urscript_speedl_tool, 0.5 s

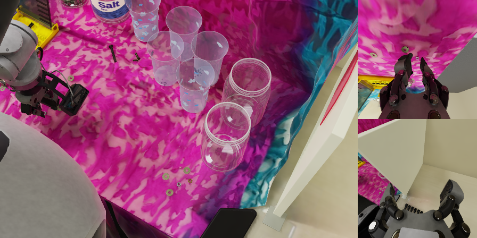R 329 621 189, 12 27 96, 99 0 -13, 121. L -327 949 503, 0 100 1, -38 1 -93, 17. Camera 971, 0 89 45, 100 0 0

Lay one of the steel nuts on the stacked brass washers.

speedl(in_tool([0.000, 0.000, 0.000, 0.00, 0.00, 0.00]), a=5) # right
rq_move(0) # right
speedl(in_tool([0.000, 0.002, 0.015, 0.00, 0.00, 0.00]), a=5) # left
rq_move(221) # left
